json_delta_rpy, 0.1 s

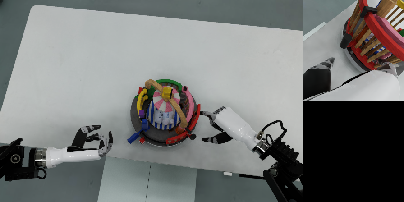R 330 -141 30, -14 82 -56, 83 40 38, 79, tips -26 116 207, -28 206 207, -39 127 163, -60 130 156, -82 134 150. L 286 161 94, 81 -32 -49, -42 -90 -11, 30, tips 28 114 189, 30 180 200, 37 127 148, 58 132 142, 80 136 135. Camera 184 -1 773, 29 4 -96, 9 -100 -1

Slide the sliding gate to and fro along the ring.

{"right": {"position": {"x": 2.5, "y": -0.7, "z": 0.7}, "rotation": {"roll": -0.4, "pitch": 0.4, "yaw": 0.4}, "grip": 0.90}, "left": {"grip": 0.38}}
